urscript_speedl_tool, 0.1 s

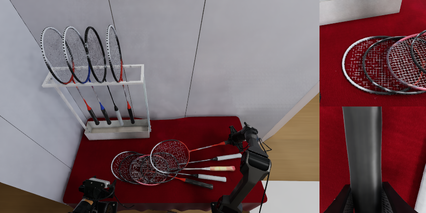R 448 1021 509, -9 97 23, 22 25 -94, 23. L -286 865 228, 17 59 79, 98 -4 -19, 100. Camera 1124, -1 78 62, 100 2 0

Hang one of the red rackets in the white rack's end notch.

speedl(in_tool([0.001, -0.001, 0.005, -0.04, 0.02, -0.01]), a=5) # right
rq_move(255) # right
speedl(in_tool([0.000, 0.000, 0.000, 0.00, 0.00, 0.00]), a=5) # left
rq_move(0) # left
